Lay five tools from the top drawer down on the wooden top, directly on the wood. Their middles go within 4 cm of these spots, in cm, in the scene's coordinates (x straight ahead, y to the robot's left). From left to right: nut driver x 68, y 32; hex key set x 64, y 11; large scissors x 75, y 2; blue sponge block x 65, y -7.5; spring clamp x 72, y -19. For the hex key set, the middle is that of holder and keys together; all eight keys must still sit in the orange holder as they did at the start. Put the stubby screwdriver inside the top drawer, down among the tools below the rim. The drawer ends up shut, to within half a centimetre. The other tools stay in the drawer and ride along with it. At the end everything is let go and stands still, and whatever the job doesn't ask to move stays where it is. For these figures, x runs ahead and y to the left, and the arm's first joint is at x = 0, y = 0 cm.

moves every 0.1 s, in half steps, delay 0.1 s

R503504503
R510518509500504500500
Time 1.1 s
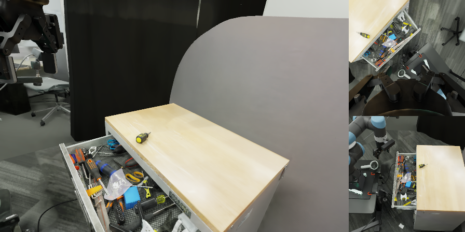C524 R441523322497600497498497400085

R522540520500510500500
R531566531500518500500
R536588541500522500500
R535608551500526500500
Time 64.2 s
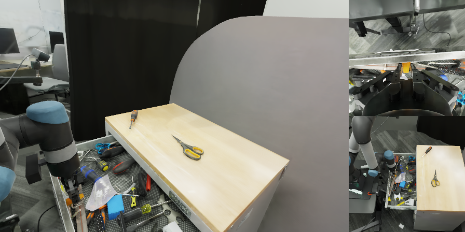C524 R433622348507600502440502580023

R496478531
R497476527
R501474520
R506456514
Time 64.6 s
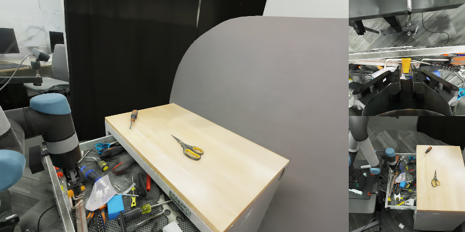C524 R432618352507600502440502580023

R509434517
R509414514
R505408510
R504408504
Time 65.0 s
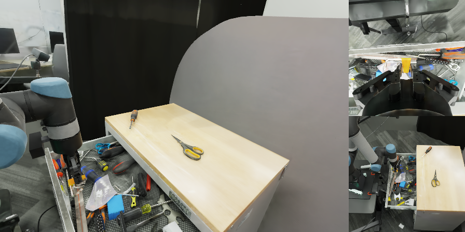C524 R433605354507600502440502580023

R503412503
R503444503
R503474503
R503498503
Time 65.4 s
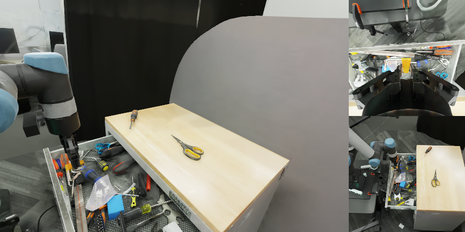C524 R433594354507600502440502580023

hold
hold
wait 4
R507500507500498500490
R528496523497490500490
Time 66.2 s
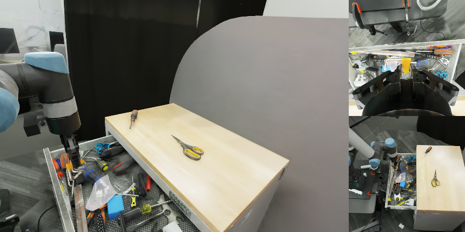C524 R434594354507600502440502580023

R558492547496478502490
R587490568492468503490
R608490584490460505490
R619488595489454506490
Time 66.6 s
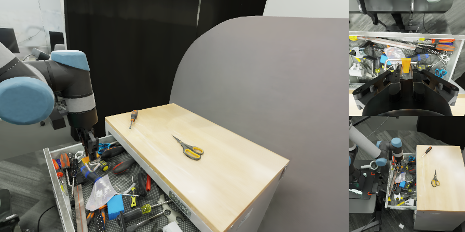C524 R447592365506600500428505569023

R623490600490448508490
R623492600490448508490
R614496595490450508490
R602498584490454508490
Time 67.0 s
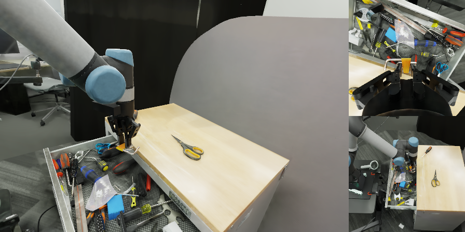C524 R470590383503600495410504543023

R583500570492460509490
R561502552493468507490
R536502532496480504490
R515504513499490501490
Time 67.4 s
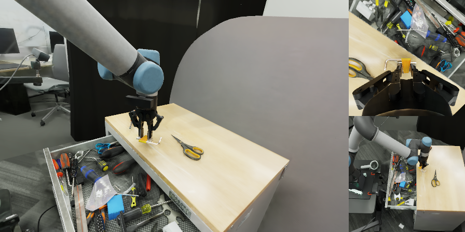C524 R482590394500600491403502523023

R501502501
R499502499
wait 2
R499504499
R499508499
R499510499
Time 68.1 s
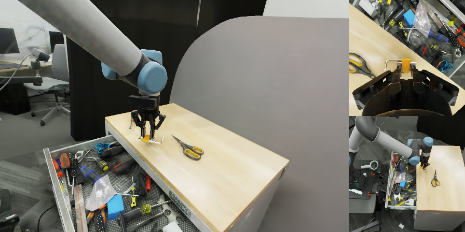C524 R483590394500600491402502522023

R499508499
R500508500
R500508500
R500510500
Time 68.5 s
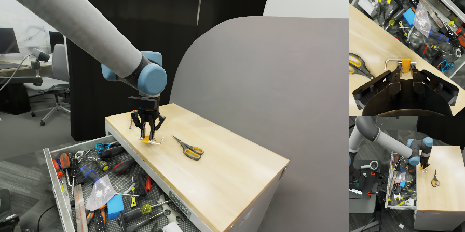C524 R482591394500600491402502522023

R500508500
R499508499
R499508499
R499508499
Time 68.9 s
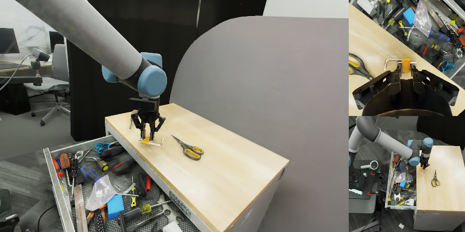C524 R482592394500600491402502522023

R500508500
R500508500
R500508500
R500506500
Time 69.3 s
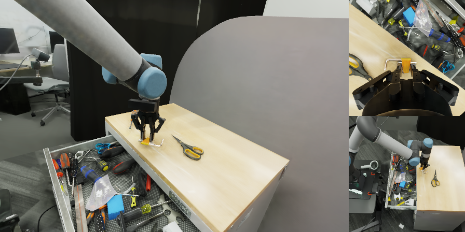C524 R483593394500600491402502522023

hold
hold
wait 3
R499500499500500500514
R499500499500500500512
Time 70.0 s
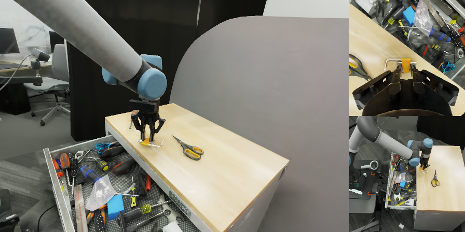C524 R482594394500600491402502522023

R501500499500500500512
R503498500500500500506
hold
hold
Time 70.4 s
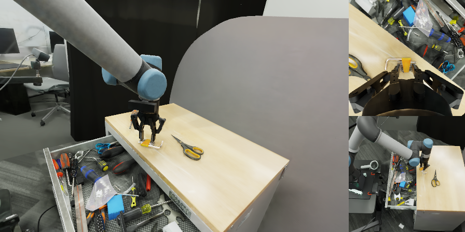C524 R482594394500600491402502522036

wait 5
R500478497
R500458494
R499446477500500500506
R500450462500500500506
R499442429500500500519
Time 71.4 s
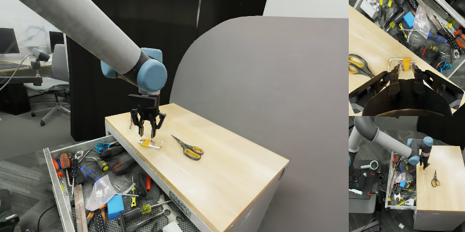C524 R482587391499600491402501522042

R498430407500500500513
R497422390500500500524
R496422388500500500513
R498448425500500500512
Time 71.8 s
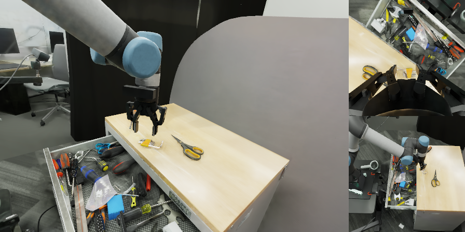C524 R482574373499600491402501522067

R497474462
R500498494
R498498496
hold
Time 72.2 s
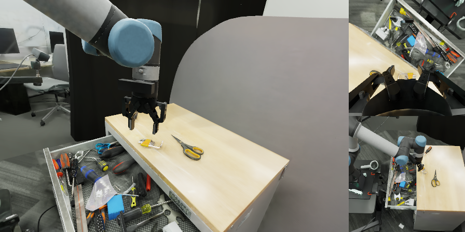C524 R482571369499600491402501522068

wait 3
R500502497
R504510490500496500500
R509518481500490500500
R514530470501484501500
R516540458503478503500
R517550448503474503500
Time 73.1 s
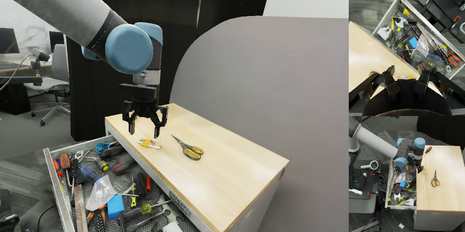C524 R484575364500600492401501514068

R518554441503468503500
R515560436502466504500
R513562429503462506500
R510566423504460504500
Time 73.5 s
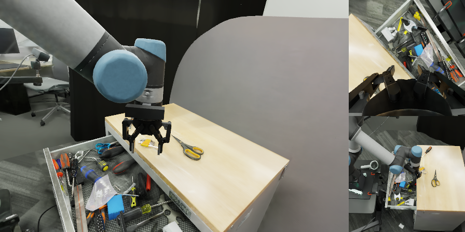C524 R487584352499600493400499493068

R507566420504458504500
R503566419503458503500
R497564419503456503500
R492560420506456503500
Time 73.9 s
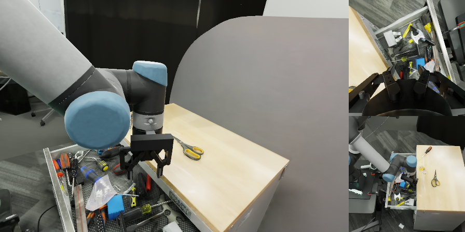C524 R488595338499600495406498467068

R488558421506456503500
R484552426504460501500
R481548432503460500500
R478542437503464500500
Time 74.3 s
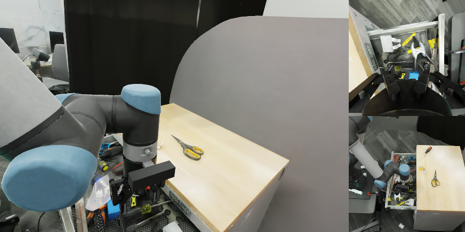C524 R485604324500600498418498443068

R479538443504466501500
R478532450504470501500
R481528458503474500500
R483522468501478499500
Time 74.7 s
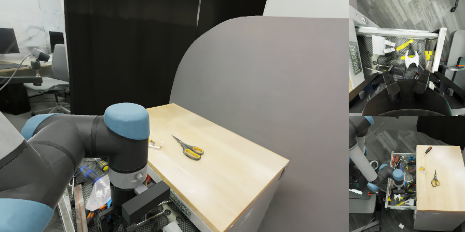C524 R482610314500600500430500428068

R488516478500484500500
R491510486501490501500
R494506495
R496506499
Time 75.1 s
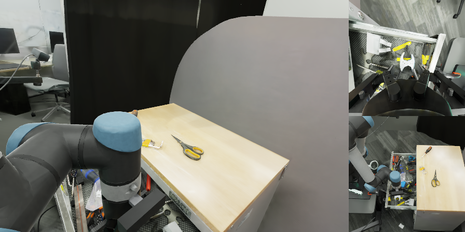C524 R480612311500600500436500423068

R499504501
hold
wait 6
R500512500
R499524499
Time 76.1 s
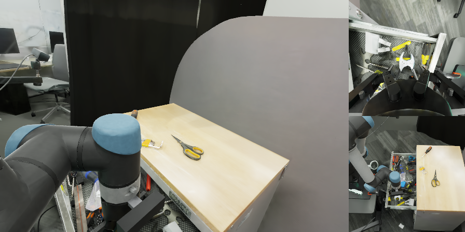C524 R480612311500600500436500423068

R494534497
R494522497
R496522499
R499524499
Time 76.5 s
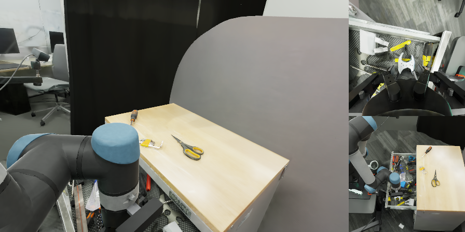C524 R480617311500600500436500423068

R499528499
R500522500
R500518500
R500514500
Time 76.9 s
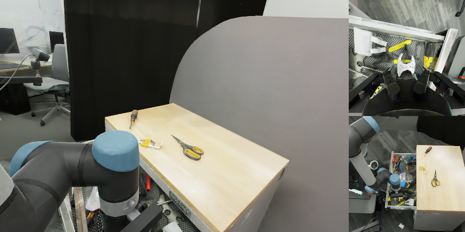C524 R480621311500600500436500423068

R500512500
R500506500
R500504500
R500500500500500500493
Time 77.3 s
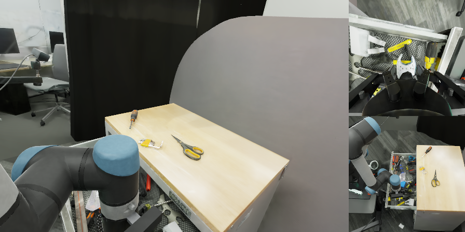C524 R479623311500600500436500423068

R500500500500500500493
R500498500500500500488
R500498500500500500494
R500496500500500500489
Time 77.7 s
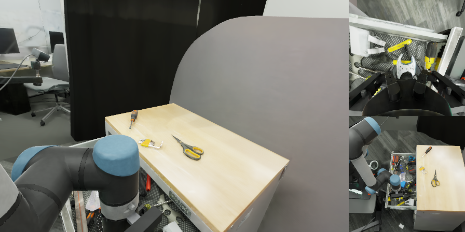C524 R479623311500600500436500423056

R500496500500500500493
R500496500500500500460
R500498500500500500460
R500498500500500500460
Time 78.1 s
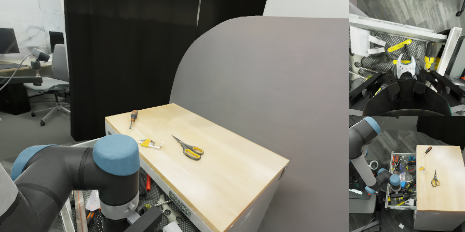C524 R479622311500600500436500423056

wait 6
R500488503489500488490
R502474504479500476490
R502470507476500473490
R503474508483500480490
